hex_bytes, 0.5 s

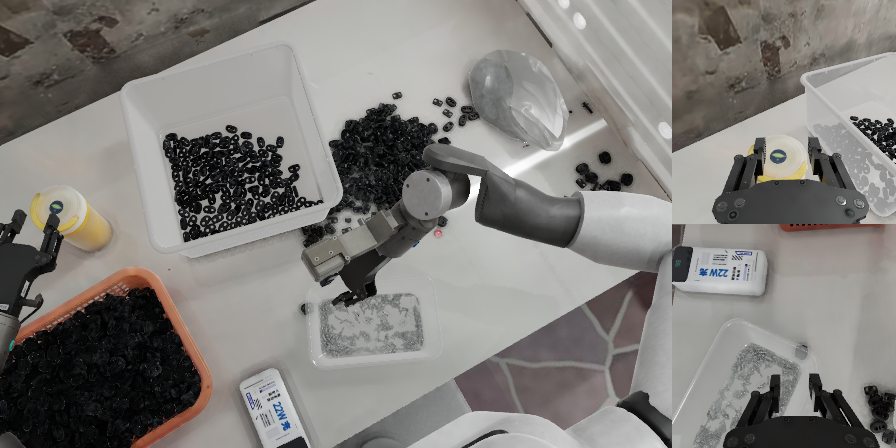R -4 910 164, -52 79 -34, -52 3 86, 28. L -419 805 243, 13 19 97, 99 0 -13, 40. Camera 1016, 0 96 28, 100 0 0

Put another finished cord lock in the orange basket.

4F07685FE80072C82A9E480080080080080080073B
